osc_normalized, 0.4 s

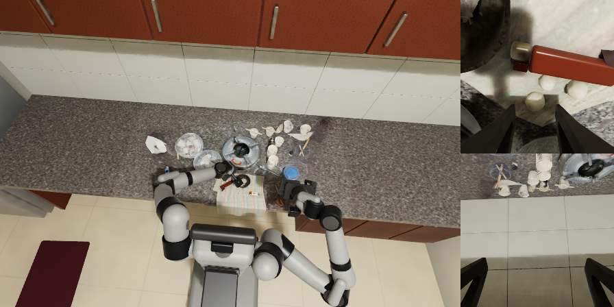R 278 -257 406, 79 1 -61, 2 100 4, 89. L 456 40 30, 11 14 -98, -74 68 1, 37. Camera -149 -26 1298, 51 3 -86, 8 -100 1

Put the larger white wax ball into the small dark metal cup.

[0.000, 0.000, 0.000, 0.000, 0.000, 0.000, -0.99, 0.000, 0.002, -0.039, 0.000, 0.000, 0.000, 0.20]
